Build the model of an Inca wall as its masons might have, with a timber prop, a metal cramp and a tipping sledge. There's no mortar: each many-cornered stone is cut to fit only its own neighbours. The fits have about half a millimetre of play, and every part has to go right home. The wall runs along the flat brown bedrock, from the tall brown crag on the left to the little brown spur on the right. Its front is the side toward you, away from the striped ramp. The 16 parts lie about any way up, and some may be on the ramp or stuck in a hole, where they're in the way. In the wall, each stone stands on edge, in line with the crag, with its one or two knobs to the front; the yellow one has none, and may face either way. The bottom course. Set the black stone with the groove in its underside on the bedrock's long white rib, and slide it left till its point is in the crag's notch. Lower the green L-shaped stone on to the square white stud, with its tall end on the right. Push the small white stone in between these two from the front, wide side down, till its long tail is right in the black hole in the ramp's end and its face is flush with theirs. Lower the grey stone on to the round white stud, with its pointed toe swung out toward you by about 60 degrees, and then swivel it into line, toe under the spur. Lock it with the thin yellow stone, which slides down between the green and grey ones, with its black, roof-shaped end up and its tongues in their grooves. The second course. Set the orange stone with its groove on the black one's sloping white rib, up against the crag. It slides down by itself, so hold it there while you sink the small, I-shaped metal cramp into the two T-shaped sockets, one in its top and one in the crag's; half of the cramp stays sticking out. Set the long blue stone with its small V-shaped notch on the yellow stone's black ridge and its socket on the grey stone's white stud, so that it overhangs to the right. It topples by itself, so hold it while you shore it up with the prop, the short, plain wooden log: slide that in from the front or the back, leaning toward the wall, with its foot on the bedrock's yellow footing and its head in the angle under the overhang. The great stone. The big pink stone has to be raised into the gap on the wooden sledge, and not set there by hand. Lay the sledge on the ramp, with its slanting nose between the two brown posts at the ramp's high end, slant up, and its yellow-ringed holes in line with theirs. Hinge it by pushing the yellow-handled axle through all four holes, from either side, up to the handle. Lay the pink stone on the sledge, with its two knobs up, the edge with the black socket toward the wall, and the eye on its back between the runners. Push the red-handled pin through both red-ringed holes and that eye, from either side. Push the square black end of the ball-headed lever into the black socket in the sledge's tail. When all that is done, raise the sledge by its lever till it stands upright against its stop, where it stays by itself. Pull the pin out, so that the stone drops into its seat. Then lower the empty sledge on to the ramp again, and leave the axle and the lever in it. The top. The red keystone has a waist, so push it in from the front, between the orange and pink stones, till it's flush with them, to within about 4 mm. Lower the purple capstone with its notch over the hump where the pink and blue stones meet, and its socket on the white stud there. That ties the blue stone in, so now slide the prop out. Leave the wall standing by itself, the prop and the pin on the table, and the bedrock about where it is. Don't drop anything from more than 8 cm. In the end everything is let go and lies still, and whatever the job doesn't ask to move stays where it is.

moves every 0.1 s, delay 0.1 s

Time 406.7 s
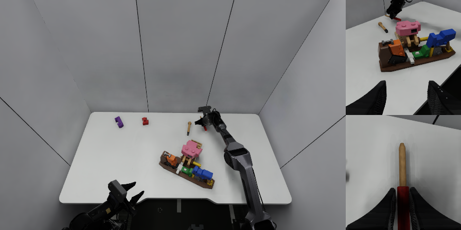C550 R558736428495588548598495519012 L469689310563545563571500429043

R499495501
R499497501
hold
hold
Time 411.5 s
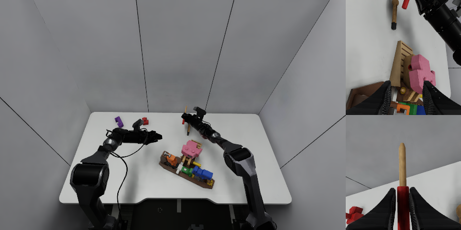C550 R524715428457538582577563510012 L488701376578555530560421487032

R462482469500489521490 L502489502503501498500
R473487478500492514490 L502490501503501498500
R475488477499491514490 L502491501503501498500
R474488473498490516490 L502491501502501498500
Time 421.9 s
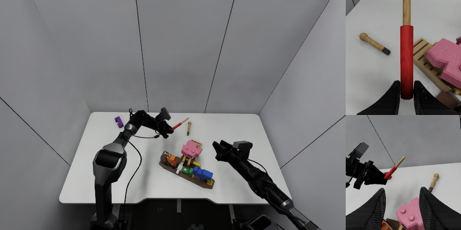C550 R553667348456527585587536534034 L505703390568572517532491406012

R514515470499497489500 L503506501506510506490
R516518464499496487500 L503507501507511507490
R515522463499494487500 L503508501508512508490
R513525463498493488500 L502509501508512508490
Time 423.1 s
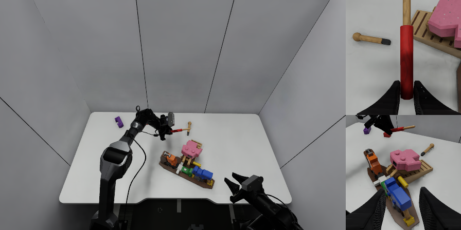C550 R563684317450541576585504553034 L504711392554583513498516401012

R500518482499493494500 L499517501506514510490
R499509491498497497500 L497519501506516512490
R499504496 L496521502507518513490
R499503498 L496522502507519514490
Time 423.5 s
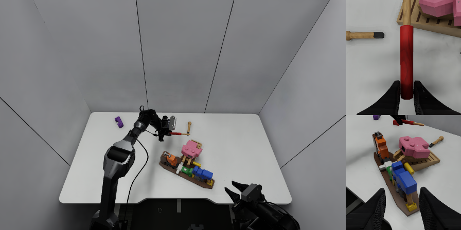C550 R563689311447544572580499560034 L502716393546588511480522404012

R500502499 L497523501506518513490
R500502499 L498522500505516511490
R500502499 L499519499503512509490
L502517495502508505490
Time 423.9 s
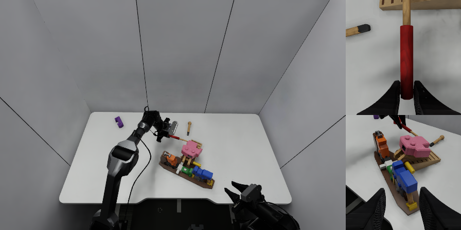C550 R563689311447545572580499560034 L501722394537592510462525411013

L505514494501505503490
L506511493
L507510493
L508510492
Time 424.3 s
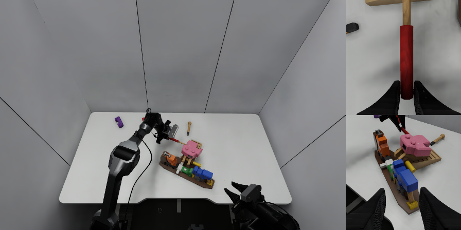C550 R562690310446546571580499560034 L500727394533594509456524414013

L506506495
L507503497
L508501497
L507501497
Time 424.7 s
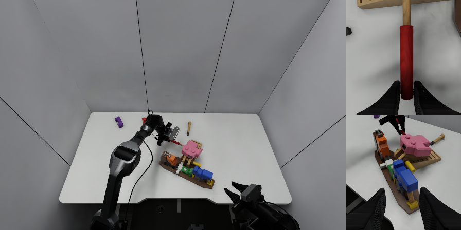C550 R563690311447545571580500560034 L501729392532594508454523414013

L505500498
L503500499
L503499499
L503499499
L503499499
L503499499
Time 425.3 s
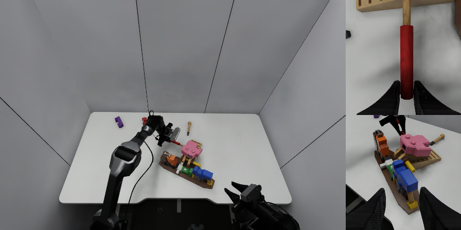C550 R563690311447545571580500560034 L502730391532594508454523414013

L502499500
L501498500
L501498500
hold
hold
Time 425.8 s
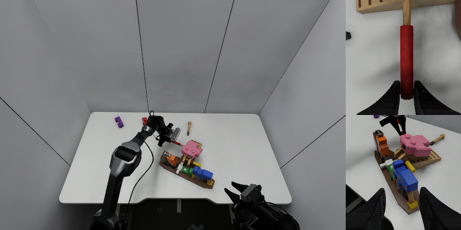C550 R563690311447545571580500560034 L503730391532594508453524415013

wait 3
L502500499
L503500499
L503501499
L503501499
L502501499
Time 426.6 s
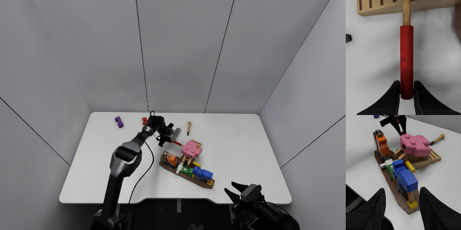C550 R563690311447545571580500560034 L504730391532594509453524415013

L503501498
L505501497
L506500496
L506500496
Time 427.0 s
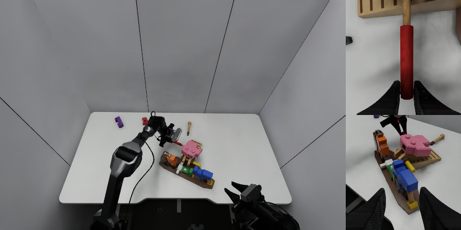C550 R563690311447545571580500560034 L505730390533594509454524415013

L506500496499499501490
L506500497
L504500498
hold
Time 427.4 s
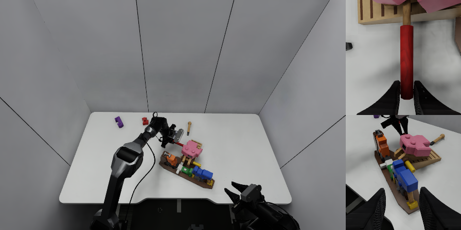C550 R563690311447545571580500560034 L507730389533594508455523414013

hold
hold
hold
hold
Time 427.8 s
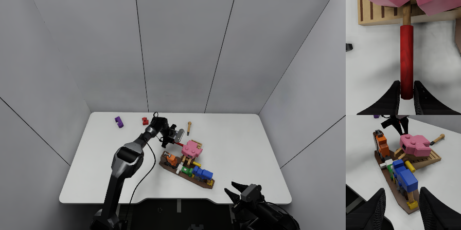C550 R563690311447545571580500560034 L508729389532594509454524414013

hold
L505500498
L509501495
L509501495
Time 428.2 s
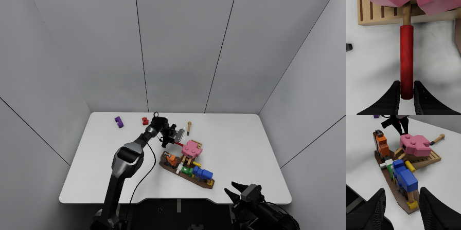C550 R563690311447545571580500560034 L508729388532595508454523414013

L512501494
L513501494
L512501494
L509500496
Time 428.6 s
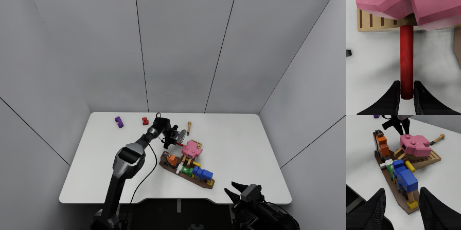C550 R563690311447545571580500560034 L510729387531595508455522414012

L508501497
L509501496
L511501495
L511501495
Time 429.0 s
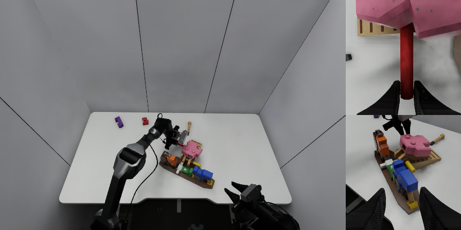C550 R563690311447545571580500560034 L512729386531595508455522414012

L511501495
L511501495
L511501495
L511501495
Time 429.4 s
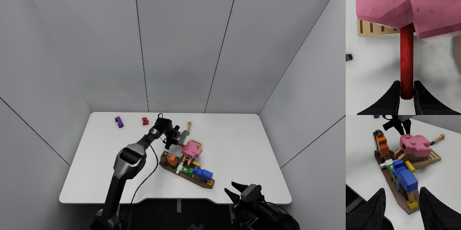C550 R563690311447545571580500560034 L512729386530595509454523414012

L510501495
L511501495
L510501495
L509501495
L509501496
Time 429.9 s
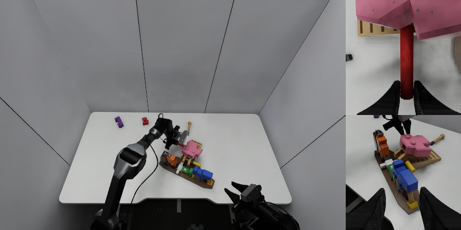C550 R563690311447545571580500560034 L512729386530595509454523414012

L508501496
L508501496
L508501496
L508501496
L508501496
L508501496
L508501496
L508501496
L507501496
L507501496
L504501497
L498501501
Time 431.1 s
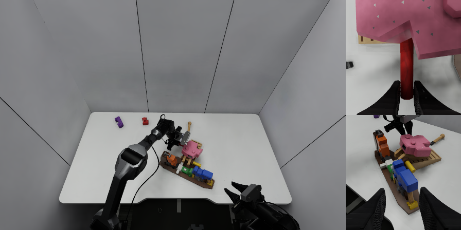C550 R563690311447546571580500560034 L515729385531595509454523414012

L498501501
L498500501
L498500500
L498500500
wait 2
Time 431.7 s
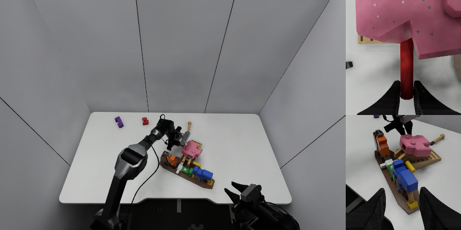C550 R563690311447546571580500560034 L515730385531595509454523414012

hold
L499500501500500500523
L499500501500500500523
L498500501500500501517
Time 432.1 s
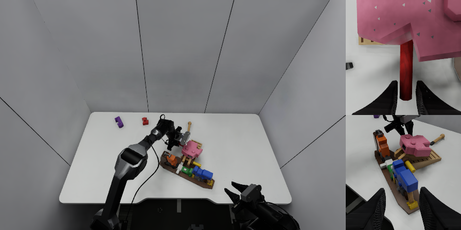C550 R563690311447546571580500560034 L516729384533594508455523414025

L492501504
L490501505501500503500
L491501505
L493501504
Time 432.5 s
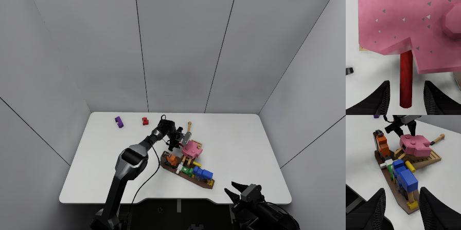C550 R563690311447546571580500560034 L517729384533594508455523414035

R501490512496504499500 L490487501
R501481524491509499500 L487473498
R500474534490512499500 L488461492501497498500
R499475537491512499500 L490453488502493496500
